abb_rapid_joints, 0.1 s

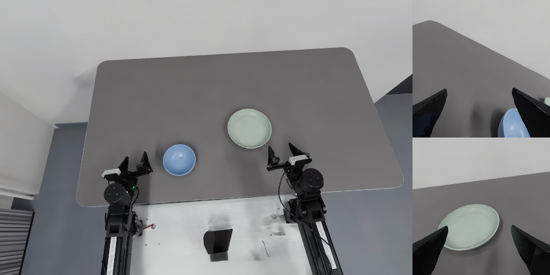R joints 2 1 2 -10 -10 9, 242 -271 136, 96 18 -21, 14 -97 -18, 84. L joints -2 0 1 -11 6 -27, 244 280 131, 97 -11 -21, 0 -89 46, 84. Camera -33 27 918, 39 -2 -92, -7 -100 -1
T_ROB_R: MoveAbsJ [2.3,0.6,1.6,-9.8,-9.9,9.3], vmax, fine, tool0;
T_ROB_R: g_MoveTo 84.4;
T_ROB_L: MoveAbsJ [-2.0,0.2,0.8,-10.5,5.7,-27.4], vmax, fine, tool0;
T_ROB_L: g_MoveTo 84.4;

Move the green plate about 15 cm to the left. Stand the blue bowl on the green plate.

T_ROB_R: MoveAbsJ [0.0,6.3,2.7,-7.4,-12.5,9.3], vmax, fine, tool0;
T_ROB_L: MoveAbsJ [-2.3,3.1,2.1,-10.9,6.1,-26.9], vmax, fine, tool0;
